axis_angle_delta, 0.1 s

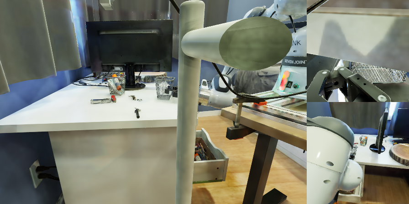R 420 329 52, 67 72 15, -73 68 0, 82. Camera -286 789 250, 84 -45 -31, -48 -88 0

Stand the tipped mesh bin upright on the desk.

position: -0.1 -0.1 -0.1; rotation: -0.25 0.68 -0.69 0.6; gripper: 8.8
